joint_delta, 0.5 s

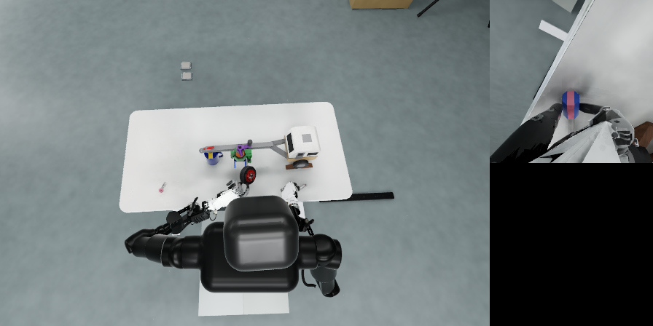R joints -27 -1 67 122 135 33 18, 279 -227 11, 21 -34 -92, 85 53 0, 20, tips -17 121 198, -18 161 214, -29 117 165, -49 121 160, -70 124 156. L joints -8 34 -36 -109 -139 30 31, 280 14 213, 73 -62 -29, -36 -70 61, 23, tips 19 108 206, 21 162 209, 30 114 158, 51 119 153, 72 125 149. Camera 2 26 1207, 35 -1 -94, 0 -100 1

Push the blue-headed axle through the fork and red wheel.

R495468508578497527545480t500500500i500500500 L518491511479491401433477t500500500i500500500m500500500
